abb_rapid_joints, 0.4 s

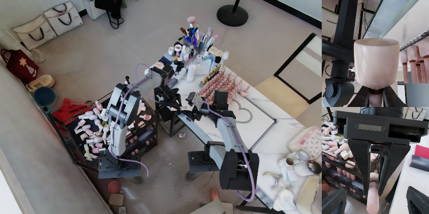R joints -7 54 25 -20 -56 -48, 234 -118 266, 47 78 -43, 87 -49 6, 64. L joints -35 116 89 -62 45 -95, 247 -91 230, -39 -58 -71, 85 -52 -4, 14. Camera -176 21 1067, 46 -2 -89, -6 -100 -1
T_ROB_R: MoveAbsJ [-7.1,54.3,25.4,-20.3,-55.8,-47.8], vmax, fine, tool0;
T_ROB_R: g_MoveTo 63.9;
T_ROB_L: MoveAbsJ [-35.3,116.5,89.4,-61.5,44.9,-95.3], vmax, fine, tool0;
T_ROB_L: g_MoveTo 13.6;

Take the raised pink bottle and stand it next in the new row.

T_ROB_R: MoveAbsJ [-7.0,54.3,25.2,-20.2,-56.7,-47.8], vmax, fine, tool0;
T_ROB_L: MoveAbsJ [-35.3,115.4,89.6,-61.5,45.1,-95.3], vmax, fine, tool0;
T_ROB_L: g_MoveTo 0.0;
